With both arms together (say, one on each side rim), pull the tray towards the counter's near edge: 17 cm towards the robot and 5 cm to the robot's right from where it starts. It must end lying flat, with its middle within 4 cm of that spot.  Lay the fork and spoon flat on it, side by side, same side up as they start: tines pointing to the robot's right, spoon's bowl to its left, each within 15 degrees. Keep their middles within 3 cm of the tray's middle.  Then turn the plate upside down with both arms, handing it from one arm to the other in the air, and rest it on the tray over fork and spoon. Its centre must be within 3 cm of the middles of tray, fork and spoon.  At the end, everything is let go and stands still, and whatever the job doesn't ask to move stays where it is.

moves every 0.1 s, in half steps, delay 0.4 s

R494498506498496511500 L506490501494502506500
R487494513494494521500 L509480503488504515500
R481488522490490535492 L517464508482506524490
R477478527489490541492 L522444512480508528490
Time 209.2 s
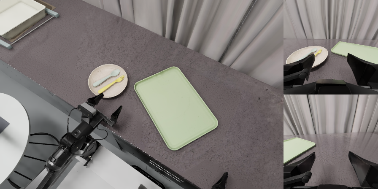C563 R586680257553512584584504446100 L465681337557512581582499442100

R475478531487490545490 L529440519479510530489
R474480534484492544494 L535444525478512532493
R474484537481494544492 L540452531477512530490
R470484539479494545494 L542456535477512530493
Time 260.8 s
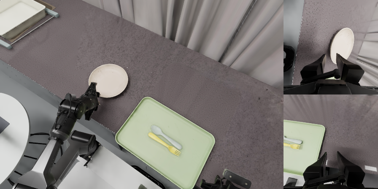C563 R570681259526577558591501459029 L449686343513581558521441578031

L508528526
L504512514503500498469
L503504505502500499469
L503498501501500497483
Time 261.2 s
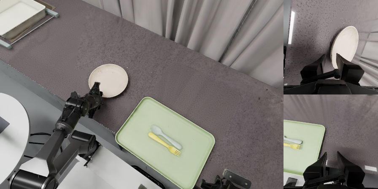C563 R570681259526577558591501459029 L450694348513581557521442578031

L502498499501500497495
L502498499501500497495
L502498499501498497495
L501486502
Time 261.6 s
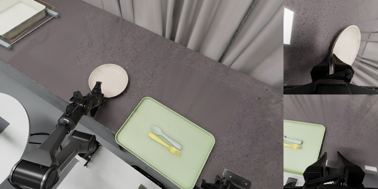C563 R570681259526577558591501459029 L451697351513581557521441578005

L501476504
L501454509
L502434513
L502432513
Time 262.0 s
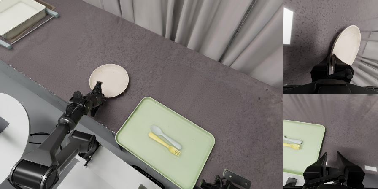C563 R570681259526577558591501459029 L451697351514581557522441578005

L501442509
L501464504
L499476503
L499482503
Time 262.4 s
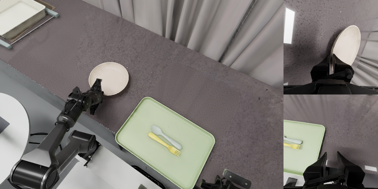C563 R570681259526577558591501459029 L452692352514582556522443579005

L501484504
L501484504
L501484504
L501486504
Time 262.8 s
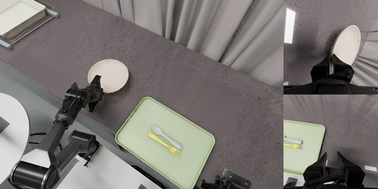C563 R570681259526577558591501459029 L452688352513583555522444580005

L499490503
L498494501
hold
hold
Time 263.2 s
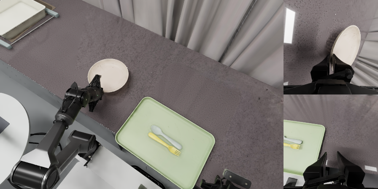C563 R570681259526577558591501459029 L452687352514582555522443579005

hold
hold
R493494504497494499500 L518496510507514503495
R485488510493488497500 L535494517513526506495
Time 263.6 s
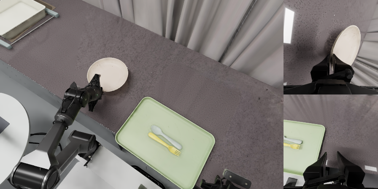C563 R570681259526577558591501459029 L452686353514581556521442579005

R474476519492478496500 L553490525520536508495
R466468525492472496500 L562490529523542509495
R462464530492466496505 L566492528524544508495
R460464534492464496505 L567494525525546510495
R459462536492464496500 L569492521528544510495
R457460540495464496500 L571490520530544509495
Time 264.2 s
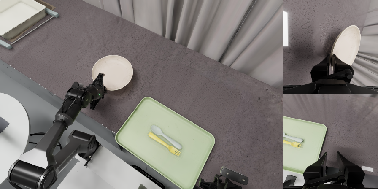C563 R568679261524579556594496465029 L457684355519578560531437571005

R458460542498462497500 L570488519533542510495
R457458543499462498500 L570486516535542510495
R458456545502462499505 L569482514537538509495
R459454546504462499505 L568478512537538509495
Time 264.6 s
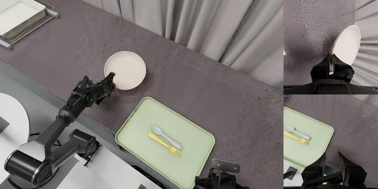C563 R563674266518582555598489483033 L467683358531571563550431552005

R458452549507462500505 L568476508539536508495
R459450551507462500500 L567474506542536508495
R459448554510462501500 L565472505543534507495
R459448554512462499500 L564470503545532506495
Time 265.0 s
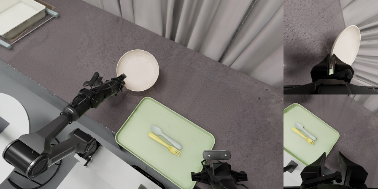C563 R558669272511583554599484504037 L478681360543562566563428527005

R462444554514462500500 L562466500548530507495
R463442556517464501500 L562464495550530507495
R464440558519464500505 L559460492553528511495
R464438558520464501505 L557458491553526508495
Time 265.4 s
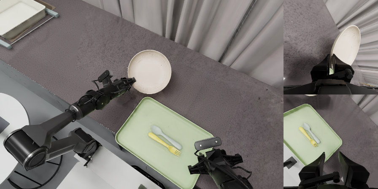C563 R554665280505584554595479524040 L488679360553553567570429500005

R466436558523464502500 L551458490553522508495
R468434557524464501500 L547456488555520507495
R471430558526466500500 L544454483558518507495
R471426558529466500500 L539454484558514507495
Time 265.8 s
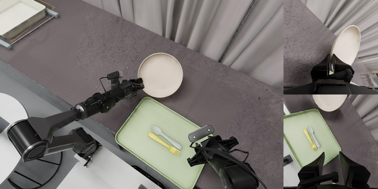C563 R551661290499583555587474542043 L498676359562541567572437472005

R474424558529468500505 L536452481558512507495
R475422557531468499505 L533450481558510507495
R477420556533468500500 L528450477558508507495
R480418556533470500500 L524450475559506506495
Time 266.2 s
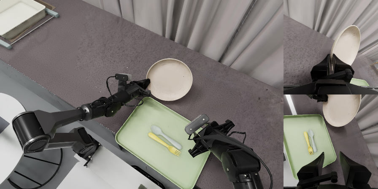C563 R549657299493581558575466556044 L506673356569529567571453448005

R480414556535470498500 L520450472559504506495
R481414551536474500500 L516450473557502506495
R482420534532480505500 L508456480544502502495
R482420527532484505505 L504458481539500501495
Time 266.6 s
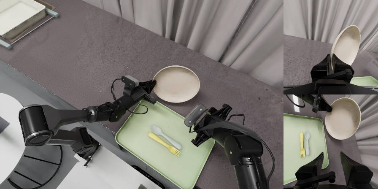C563 R549653309487578562562458566049 L512669353572517567569474432005

R482420524530486506505 L504462481536500500495
R481418522530488506500 L503462479536500500495
R482418517530488509500 L502464482533500500495
R479422509528492510500 L500466486524500496495
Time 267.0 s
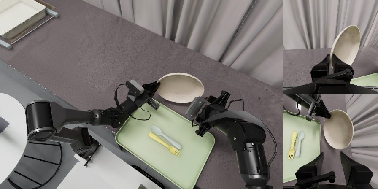C563 R550650318483574565549449571050 L515666349573506568568496427005

R480422506527494511500 L499468484524500496495
R480420506527494511500 L499468484524500496495
R481418508528492510500 L498466482527500497495
R481418508528492510500 L498466482527500497495
